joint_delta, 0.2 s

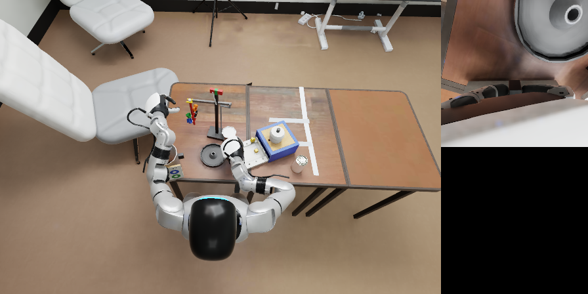R joints -31 -41 80 -22 -76 48 48, 350 -74 46, 14 -18 -97, 90 43 5, 16, tips -19 121 167, -20 147 171, -20 111 95, -39 113 88, -57 125 83. L joints -44 32 -14 12 30 62 -33, 495 195 228, 47 -61 -64, 81 58 5, 23, tips 5 117 169, 5 152 171, 13 112 98, 34 115 95, 53 125 92. Camera -173 -20 1067, 49 1 -87, 4 -100 0

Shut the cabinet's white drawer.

R498475504515498482486484i500501500l500500500 L490466486516508524516502t500500500i500499500
